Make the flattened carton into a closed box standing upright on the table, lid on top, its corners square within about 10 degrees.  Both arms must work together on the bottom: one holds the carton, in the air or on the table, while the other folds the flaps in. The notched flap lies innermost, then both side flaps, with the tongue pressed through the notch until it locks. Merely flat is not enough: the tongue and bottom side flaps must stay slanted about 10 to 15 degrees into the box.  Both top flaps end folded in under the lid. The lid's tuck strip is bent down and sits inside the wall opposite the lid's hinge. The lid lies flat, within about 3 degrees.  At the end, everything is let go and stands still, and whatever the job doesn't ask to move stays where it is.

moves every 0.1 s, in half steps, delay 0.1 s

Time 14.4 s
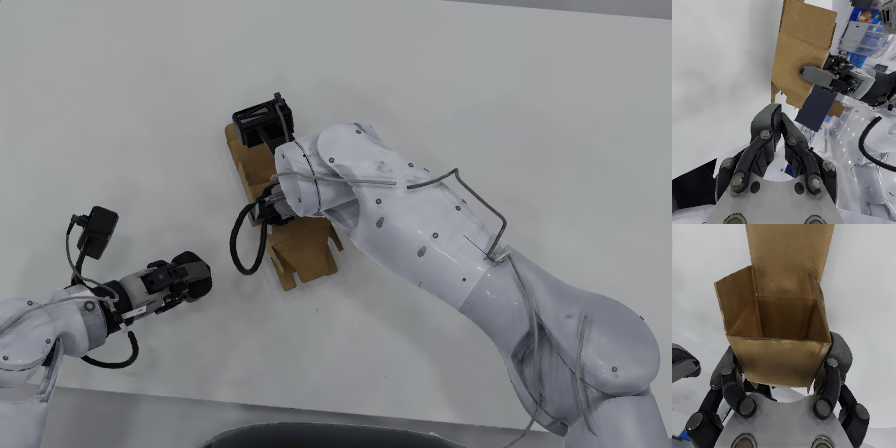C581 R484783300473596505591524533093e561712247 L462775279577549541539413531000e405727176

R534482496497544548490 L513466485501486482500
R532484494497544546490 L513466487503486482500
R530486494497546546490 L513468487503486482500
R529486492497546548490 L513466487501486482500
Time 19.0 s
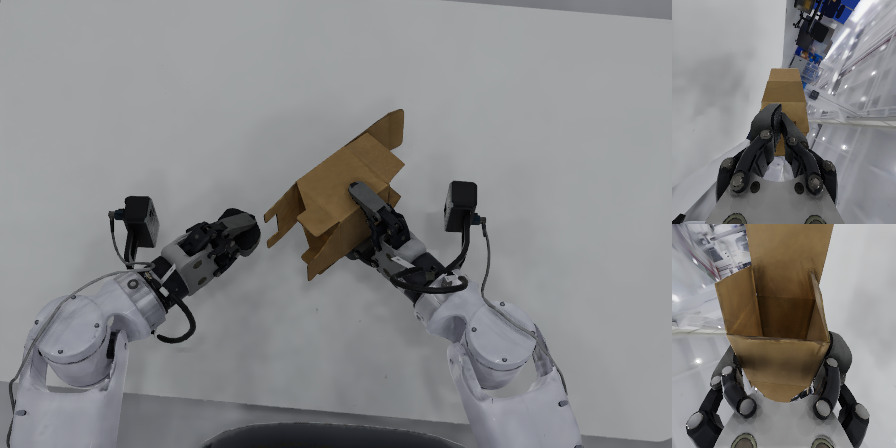C581 R503768300434524572497594466093e569738181 L476769295574526563498408540000e426734179

L555508516
L550498494
L545492483
L543490479
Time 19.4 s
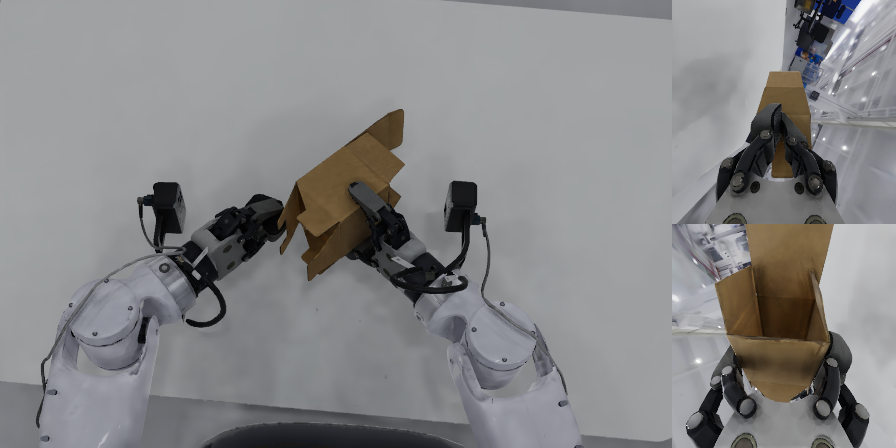C581 R503768300434524572497594466093e569738181 L485771298574526563498408540000e430736183

L539492481
L535494487
L526496494500500498515
L518500499500500498515
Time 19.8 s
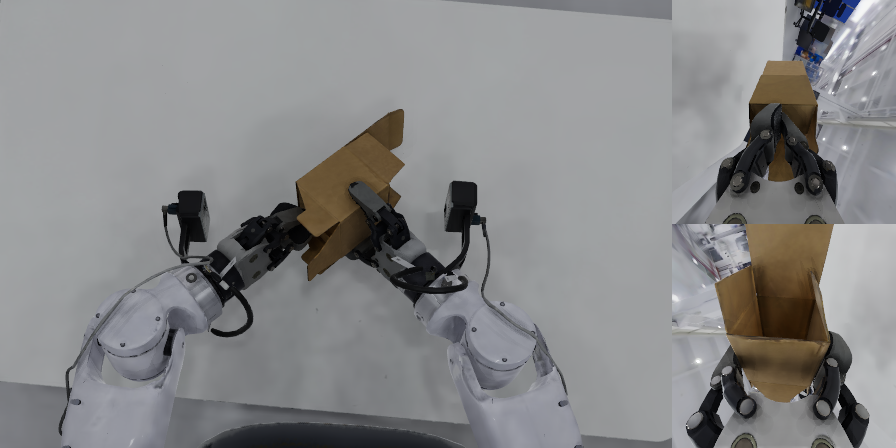C581 R503768300434524572497594466093e569738181 L493769296574525562498408540002e433736180

L497496484500500500534
L482488469500500500525
L473482454500500500537
L470480448500500500525
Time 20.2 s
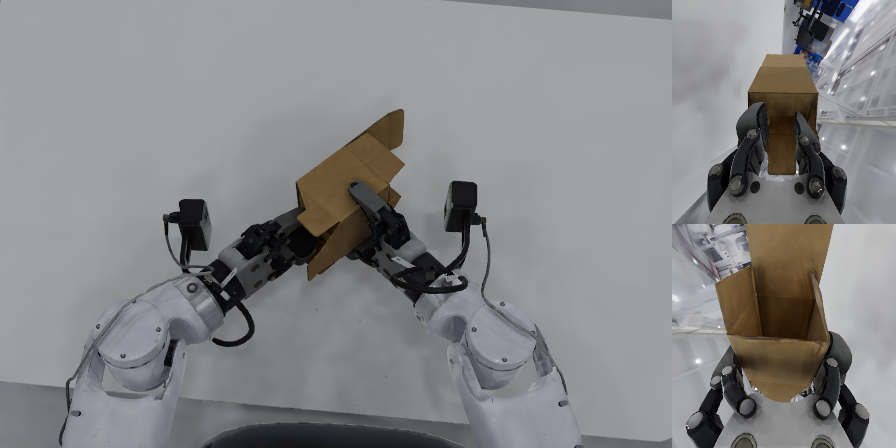C581 R503768300435524572497594466093e569738181 L492767292574525563498408539040e433734176

L479484457500500500537
L488488471500500500525
L499494488500500500535
L502500500500500500524
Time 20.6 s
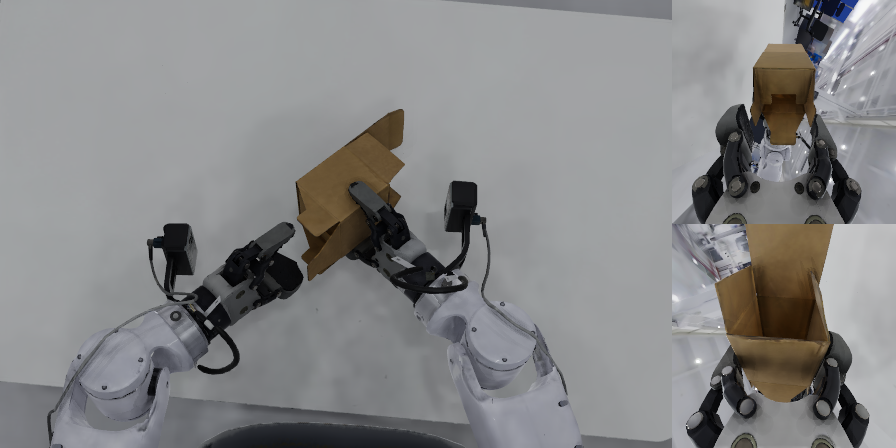C581 R503768300435524572497594466093e569738181 L489765285574525563498408540084e431732170

L519506517500500500514
L534512530
L528508520500502500478
L511506507498502500478
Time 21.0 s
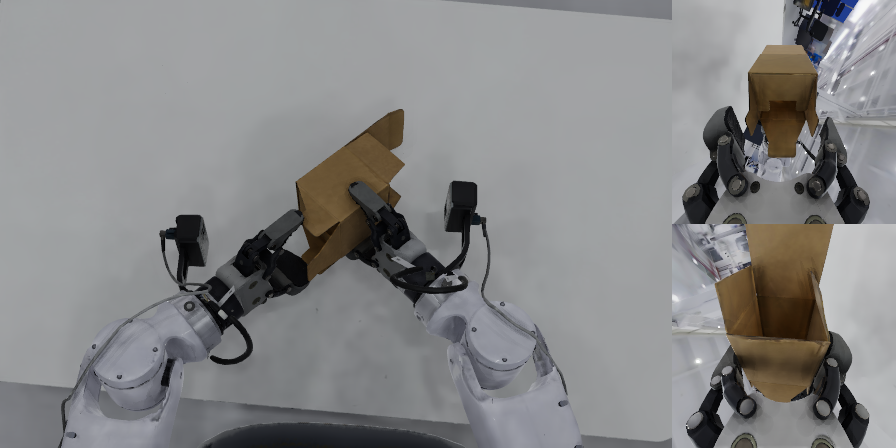C581 R503768300435524572497594466093e569738181 L492765288574525563498408539103e433733172

L504504504498500500464
L506502504500500500475
L508504505500500500468
L509504509500500500479
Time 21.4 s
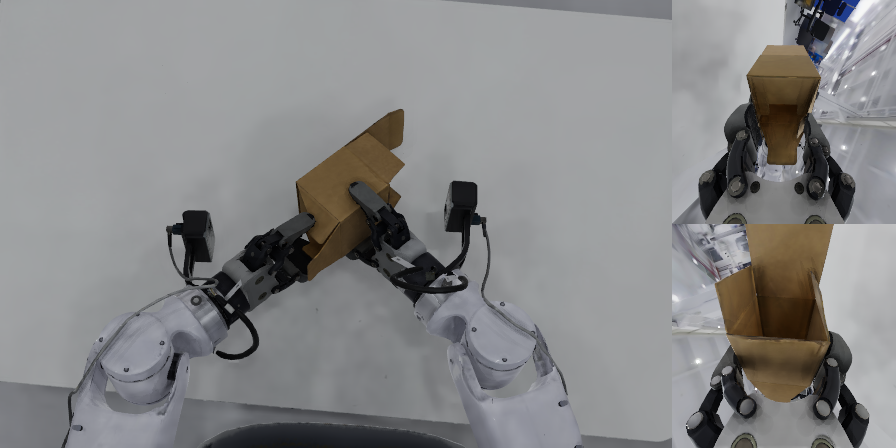C581 R503768300435524572497594466092e569738181 L494766289574526562498408540057e434734174

L511504509500500500485
L511504509500500500494
L506502506
hold
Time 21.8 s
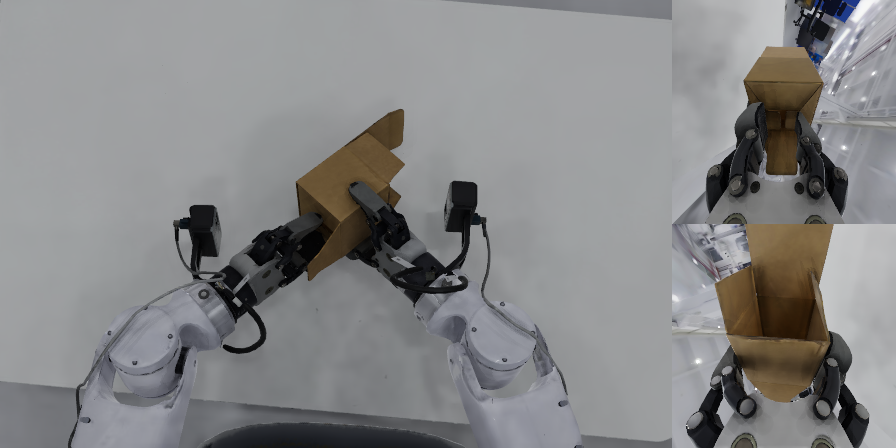C581 R503768300435524572497594466092e569738181 L496767291574526562498408540038e435734176

hold
hold
L481492483500500500481
L461484465500500500481
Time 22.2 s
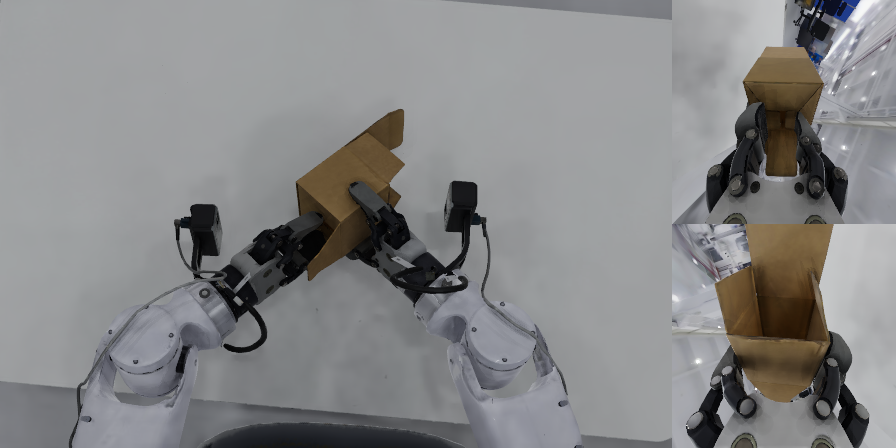C581 R503768300435524572497594466092e569738181 L496767291574525562498408540035e434734175

L448482452500500500470
L450478447500500500480
L492472438500500500491
L533468431
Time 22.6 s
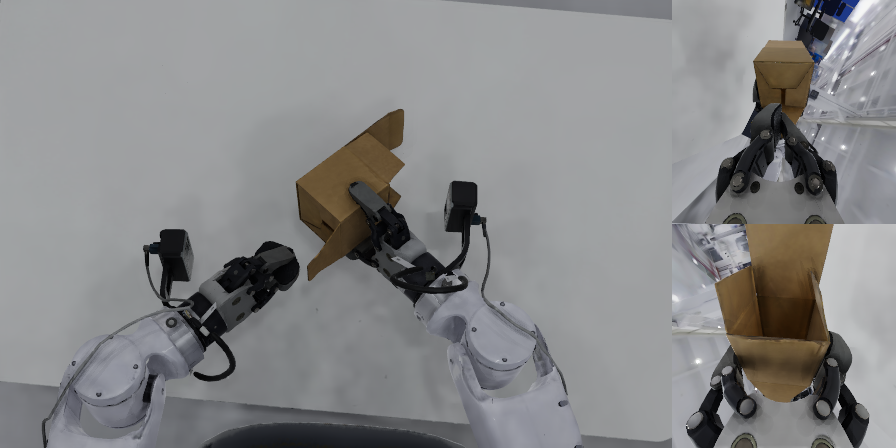C581 R503768300435524572497594466092e569738181 L488763283574526562498408540000e430731167

L566468437
L574472447
L567488487
L554506522
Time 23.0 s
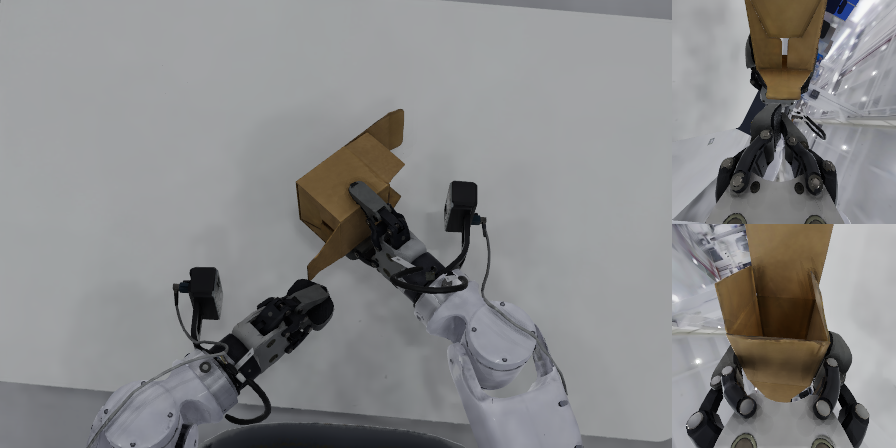C581 R503768300435524572497594466092e569738181 L500758271574526562498408540000e434725157

L511518543
L477522544
L457526547
L459526547
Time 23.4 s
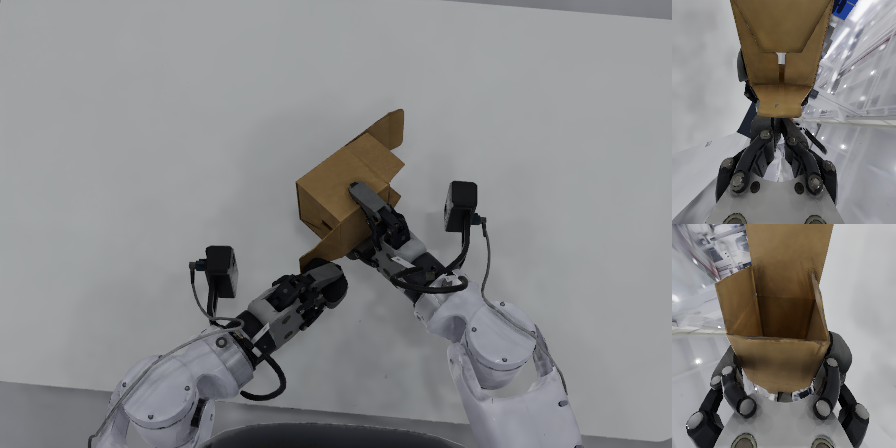C581 R503768300435524572497594466092e569738181 L502760278574525562497408540000e437729163

L467526546
L473524548
L485520541
L494518534
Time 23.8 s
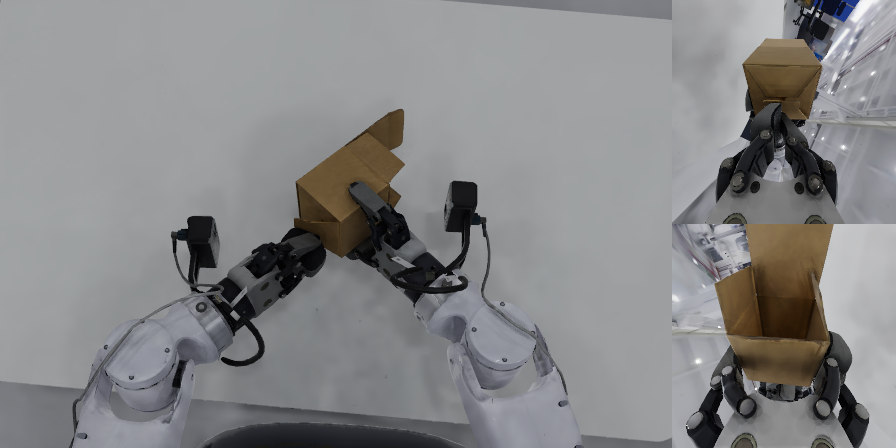C581 R503768300435524572497594466092e569738181 L495765288574525562498408540000e435733173

L508512524
L515508517
L521504511
L523504508
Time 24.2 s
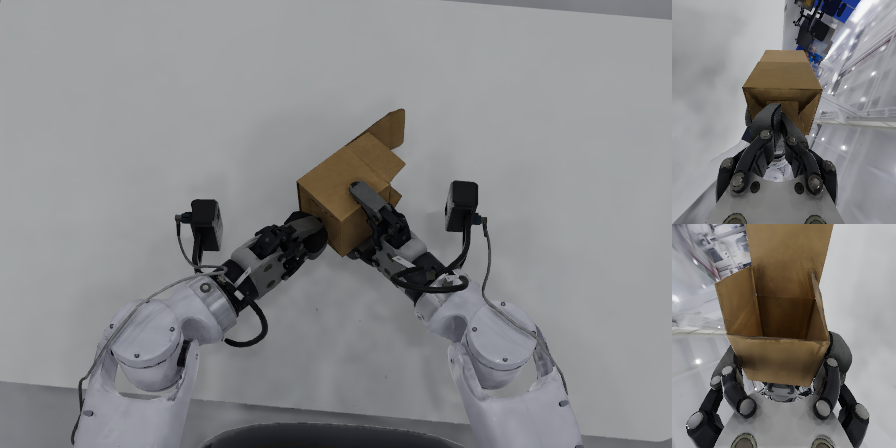C581 R503768301435524572497594466092e569738181 L497768293574526562498408540000e436735178

L523504506
R496500496 L524502504
R496500498 L518500503
R496500498 L514500499
